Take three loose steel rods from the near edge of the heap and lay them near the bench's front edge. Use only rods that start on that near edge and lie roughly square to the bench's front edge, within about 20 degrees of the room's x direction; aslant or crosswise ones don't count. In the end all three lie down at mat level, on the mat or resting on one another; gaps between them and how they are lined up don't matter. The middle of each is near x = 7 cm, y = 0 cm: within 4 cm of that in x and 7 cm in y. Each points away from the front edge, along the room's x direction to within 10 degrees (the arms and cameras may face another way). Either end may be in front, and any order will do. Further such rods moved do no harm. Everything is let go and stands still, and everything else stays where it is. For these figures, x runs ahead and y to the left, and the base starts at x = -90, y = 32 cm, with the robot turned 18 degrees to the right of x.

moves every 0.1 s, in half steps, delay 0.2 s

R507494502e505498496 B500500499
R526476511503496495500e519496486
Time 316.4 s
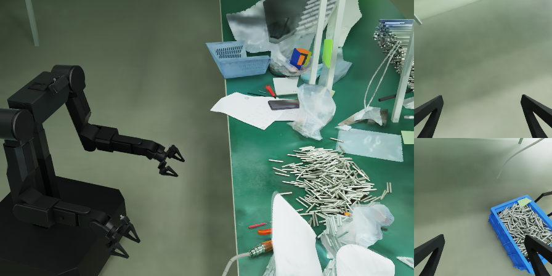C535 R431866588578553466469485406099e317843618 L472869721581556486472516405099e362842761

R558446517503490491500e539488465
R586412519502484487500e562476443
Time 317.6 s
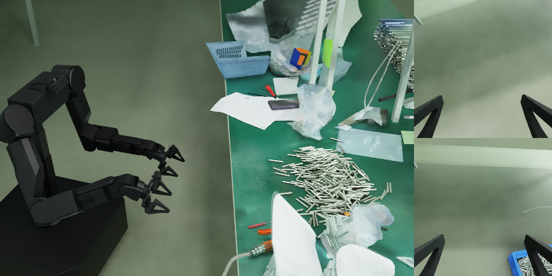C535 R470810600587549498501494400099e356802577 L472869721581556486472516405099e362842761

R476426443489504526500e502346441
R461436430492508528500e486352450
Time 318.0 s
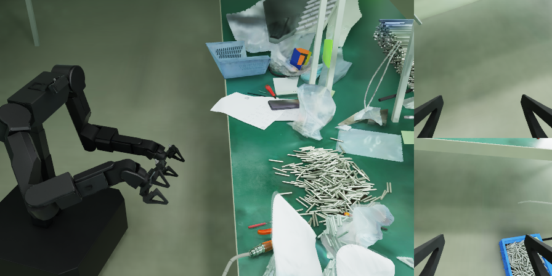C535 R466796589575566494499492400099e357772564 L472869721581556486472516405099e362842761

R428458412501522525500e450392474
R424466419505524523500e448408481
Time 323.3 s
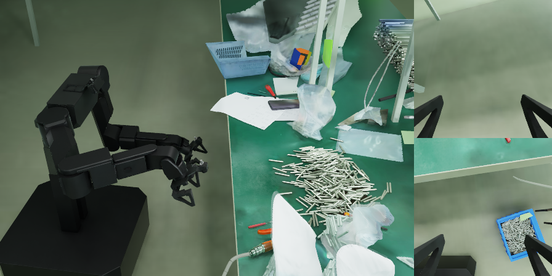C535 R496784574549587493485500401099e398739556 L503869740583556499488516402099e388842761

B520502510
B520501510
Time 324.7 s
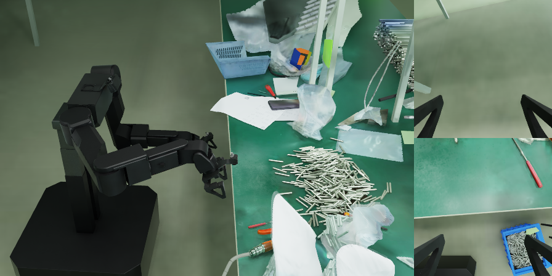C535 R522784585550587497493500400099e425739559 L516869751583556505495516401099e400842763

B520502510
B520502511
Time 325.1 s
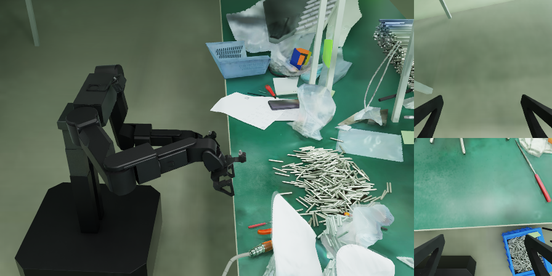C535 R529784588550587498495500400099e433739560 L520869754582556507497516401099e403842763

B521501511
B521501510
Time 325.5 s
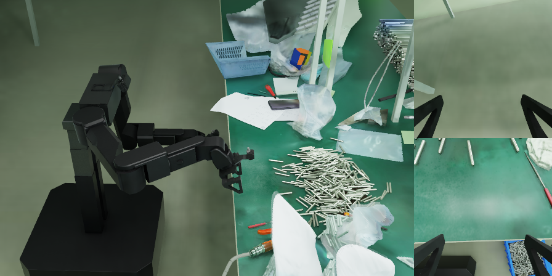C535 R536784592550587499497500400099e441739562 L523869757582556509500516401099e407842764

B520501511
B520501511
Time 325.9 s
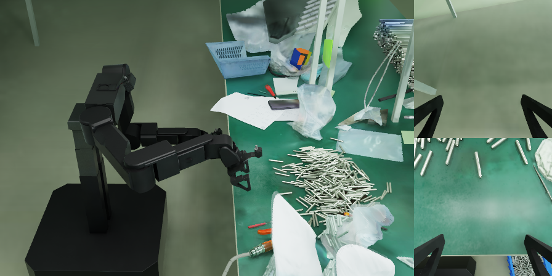C535 R542784594550587500499500400099e448739563 L526869760582556510501516401099e410842765

B521502511
B521502510
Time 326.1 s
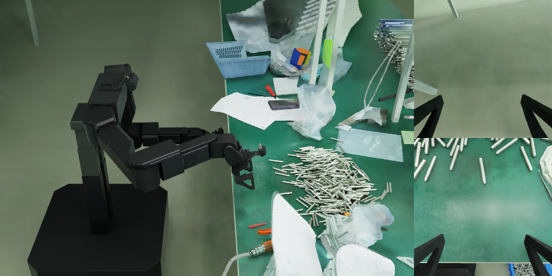C535 R546784597550587500500500400099e453739564 L528869762582556511503516401099e412842765

B521501510
B516501507
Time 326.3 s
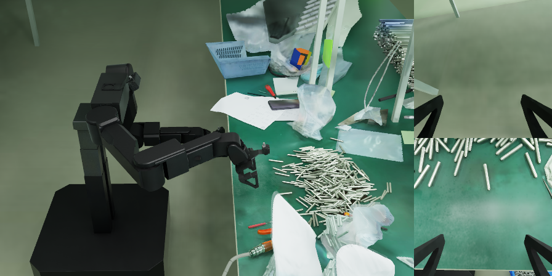C535 R550784599550587501501500400099e456739565 L530869764582556512504516401099e413842766

B511501504
B506501502
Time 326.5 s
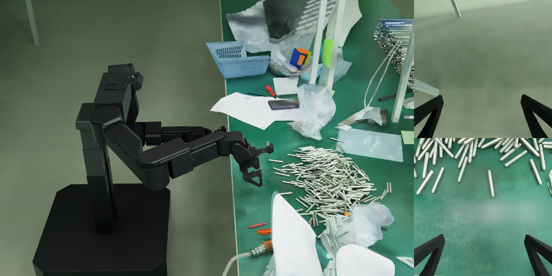C535 R553784601550587501502500400099e460739566 L532869765582556513505516401099e415842766

hold
hold
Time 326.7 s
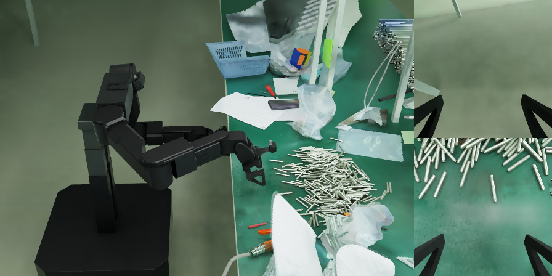C535 R555784601550587501503500400099e461739566 L533869766582556513505516401099e416842766

hold
R512504496498498498460
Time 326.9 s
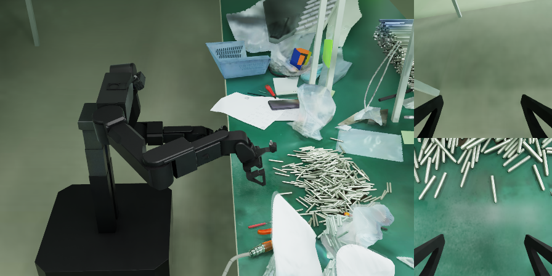C535 R555784601550587501503500400099e462739566 L533869766582556513505516401099e416842766

R524508493498496498460
R541524483500496500460
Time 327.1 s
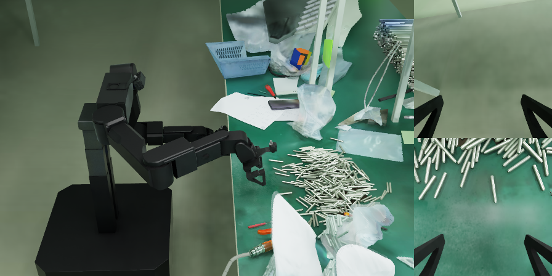C535 R555784602550586502504500400085e462739566 L533869766582556513505516401099e416842766

R553536476500496500470
R555558476498496504486
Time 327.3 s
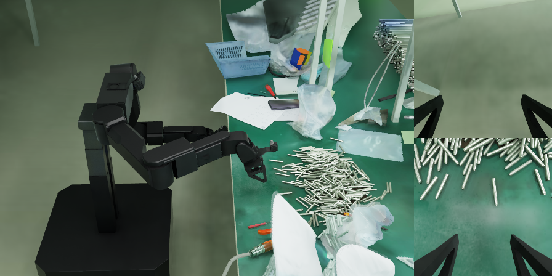C535 R558784601552585504508500400048e463739567 L533869766582556513505516401099e416842766

R551562476498496504500
R545554477500498502500
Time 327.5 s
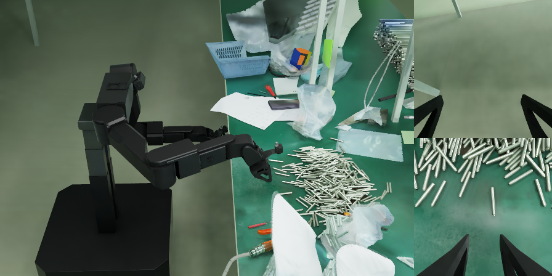C535 R563788599551586506511500401033e466741569 L533869766582556513505516401099e416842766

R527534481
R522526485498502502500
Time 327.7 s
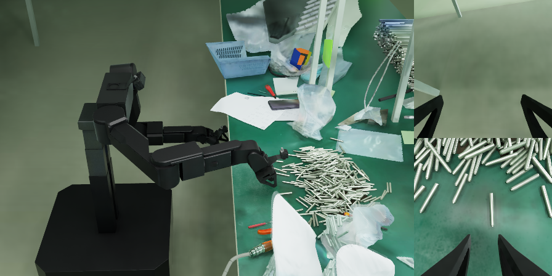C535 R567793598551586507514500401033e469742571 L533869766582556513505516401099e416842766

R524524495498498502500
R526530499500498502500
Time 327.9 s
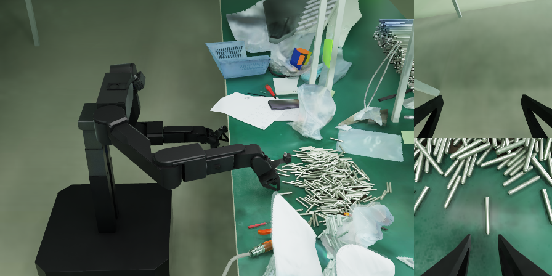C535 R569794597551586507514500401033e470743572 L533869766582556513505516401099e416842766

R516526496
R512522490
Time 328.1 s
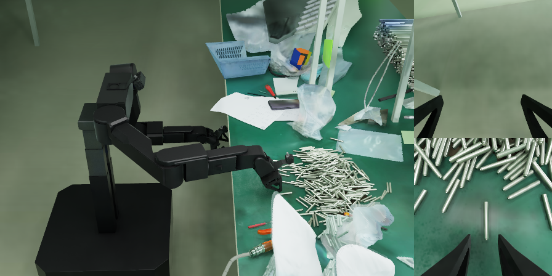C535 R571795597551586508515500401033e471743573 L533869766582556513505516401099e416842766

R514518494
R514522498
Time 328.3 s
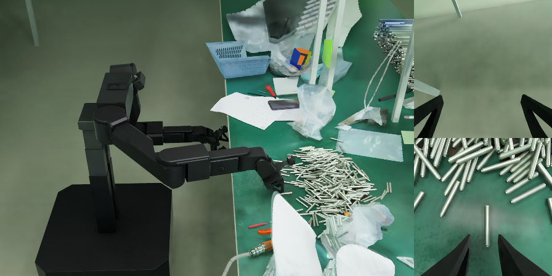C535 R572797597551586508516500401033e473744574 L533869766582556513505516401099e416842766

R514524502
R514524498
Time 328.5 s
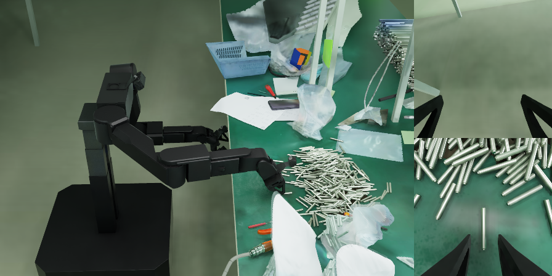C535 R574797597551586508516500401033e474744575 L533869766582556513505516401099e416842766

R514522498
R510518498
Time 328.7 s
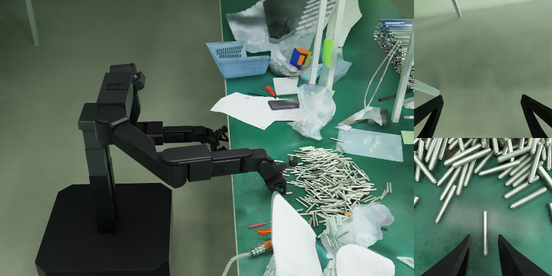C535 R575798597551586508516500401033e475745576 L533869766582556513505516401099e416842766

R504516498
R502512498
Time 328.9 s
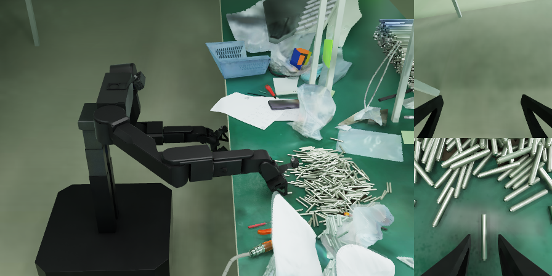C535 R576799597551586508515500401033e476745576 L533869766582556513505516401099e416842766

R502514498
R502512498
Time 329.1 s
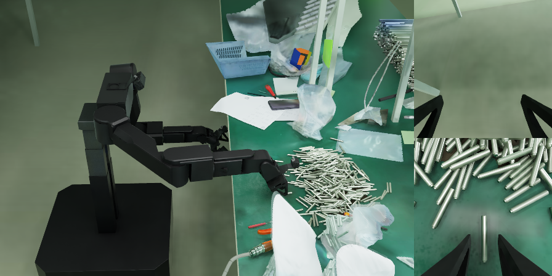C535 R576799597551586508515500401033e476745577 L533869766582556513505516401099e416842766

R502512498
R500510502
R500506502
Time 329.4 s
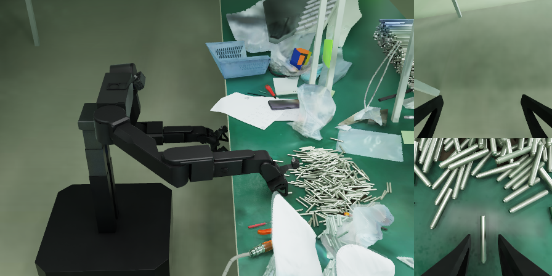C535 R576800596550586507515500401033e476746577 L533869766582556513505516401099e416842766

hold
hold
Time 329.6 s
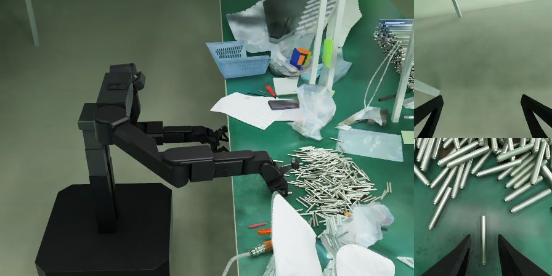C535 R576801597550586507515500401033e476746577 L533869766582556513505516401099e416842766

hold
R500504502500500500491
R500510502500500500491
R500508502500500502486
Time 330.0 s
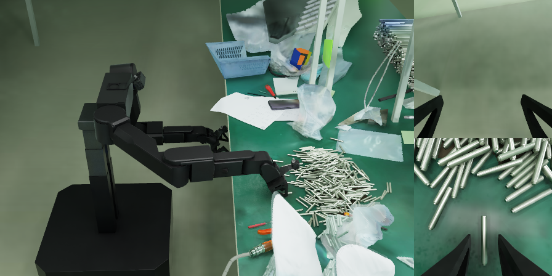C535 R576801597550586507515500401030e476746577 L533869766582556513505516401099e416842766

R500504500500500502491
R500504498500500500480
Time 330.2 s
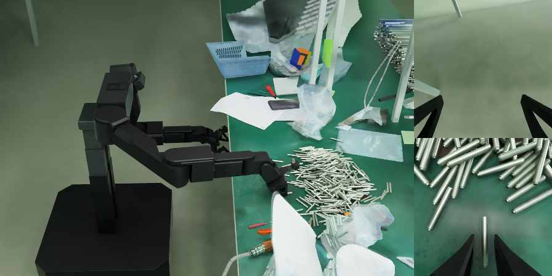C535 R576801597550586508516500401020e477746577 L533869766582556513505516401099e416842766

R498504494500502500485
R496504494500502502494
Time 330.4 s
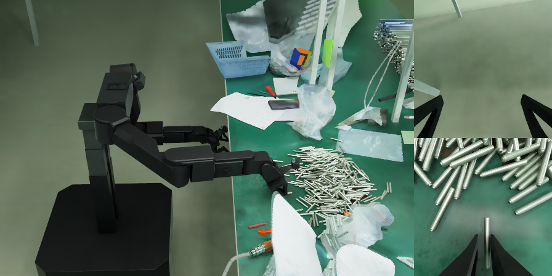C535 R576801598550586508516500401011e477746577 L533869766582556513505516401099e416842766

R496504496498500502494
R498504496498500500494
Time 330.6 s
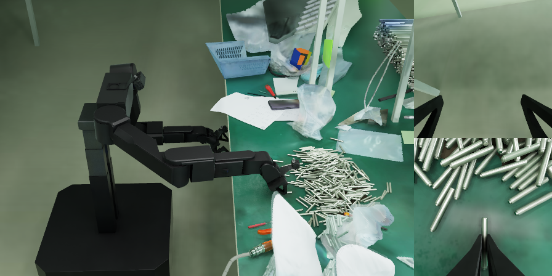C535 R576801598550586508516500401006e477746577 L533869766582556513505516401099e416842766

R496486496
R494470498
R478456513500502500494
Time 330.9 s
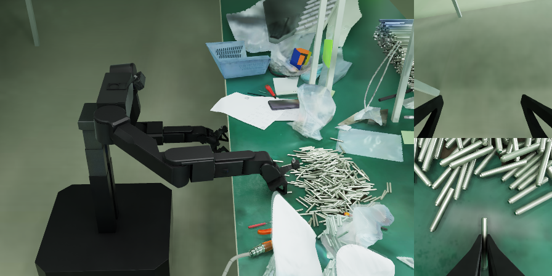C535 R576801598550586508516500401006e477746577 L533869766582556513505516401099e416842766

R463450527500506498494
R449454546500502494494
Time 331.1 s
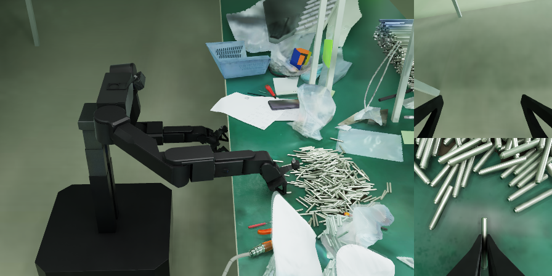C535 R575801597548588505512499401006e476745576 L533869766582556513505516401099e416842766

R440468560502500494494
R434482566502498496494
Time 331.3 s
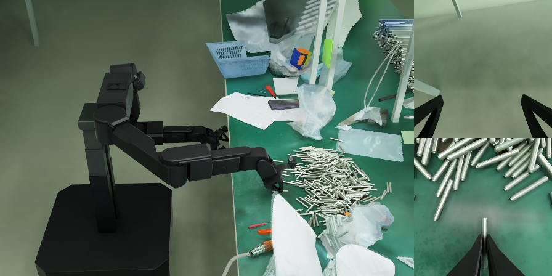C535 R570797599549587503507499400006e473744574 L533869766582556513505516401099e416842766

R438488560500498496494
R444492554500498496494
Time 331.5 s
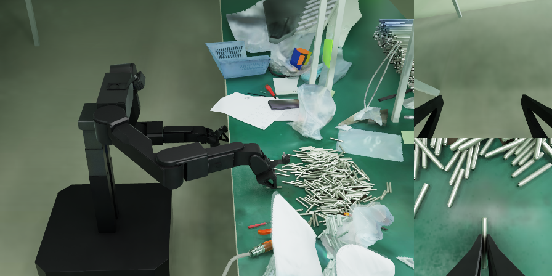C535 R564797603549587501504499400006e470744572 L533869766582556513505516401099e416842766

R453496547502498498494
R461496535
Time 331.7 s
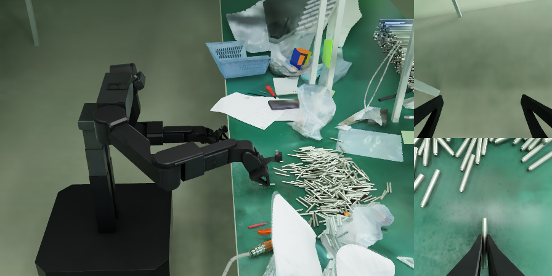C535 R559797607549587500503499400006e469744570 L533869766582556513505516401099e416842766

R469496527500498496494
R475502519500500498494
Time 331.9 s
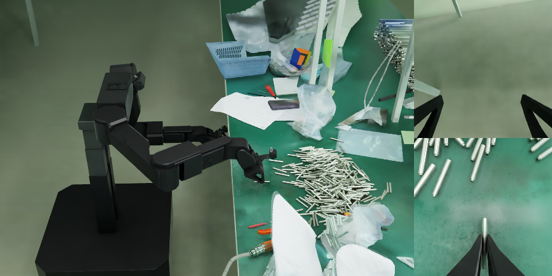C535 R555797610550587500503499400006e468744570 L533869766582556513505516401099e416842766

R479506519
R484506513
